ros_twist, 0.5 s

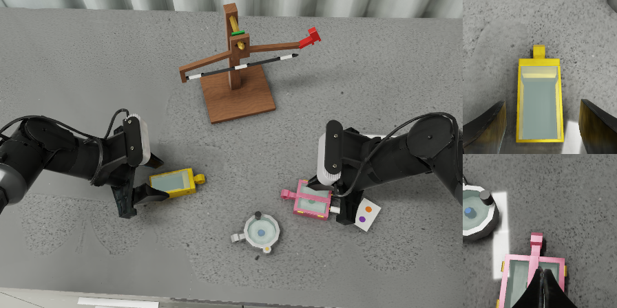R 293 -103 62, 7 60 -80, 99 -11 0, 0. L 294 170 52, 15 -59 -79, -97 -24 0, 55. Camera -1 -5 715, 46 7 -88, 6 -100 -4

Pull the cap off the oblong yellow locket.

right_twist: {linear: {x: 0.000, y: 0.000, z: 0.000}, angular: {x: 0.00, y: 0.00, z: 0.00}}
right_gripper: {position: 0.000}
left_twist: {linear: {x: -0.001, y: 0.001, z: -0.042}, angular: {x: -0.01, y: -0.02, z: 0.00}}
left_gripper: {position: 0.056}
